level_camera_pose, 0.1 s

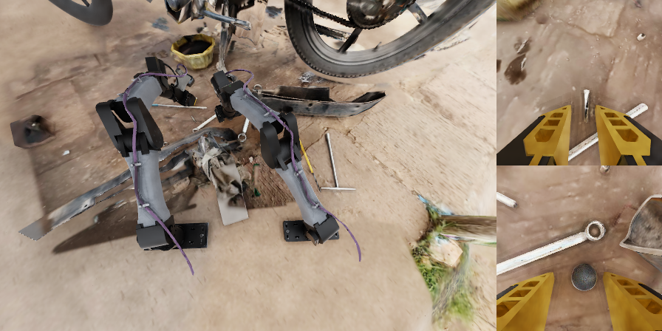R -86 576 467, -18 91 37, 91 1 42, 61. L -278 567 559, 33 79 51, 84 0 -54, 28. Camera 589, 2 94 33, 100 -2 0
R478644367482591537591501542061 L430642390533579551584500446028

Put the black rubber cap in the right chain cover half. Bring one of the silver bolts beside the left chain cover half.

R479644367482591537591501542060 L433644391535579551583498445028
